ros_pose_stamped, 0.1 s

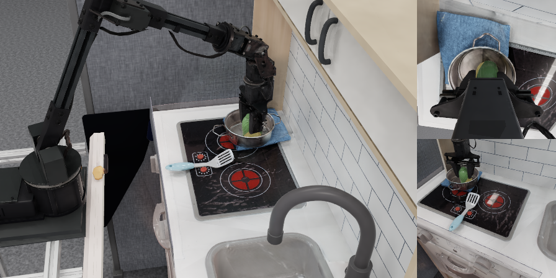R 362 126 47, 2 0 -100, 25 -97 1, 33. Camera 163 -656 645, 11 77 -63, 99 -14 0
pose: {position: {x: 0.3618, y: 0.1259, z: 0.0468}, orientation: {x: 0.992, y: 0.125, z: 0.008, w: 0.002}}
gripper: {position: 0.0325}

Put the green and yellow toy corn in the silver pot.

pose: {position: {x: 0.3616, y: 0.1261, z: 0.0466}, orientation: {x: 0.992, y: 0.130, z: 0.006, w: 0.002}}
gripper: {position: 0.0472}
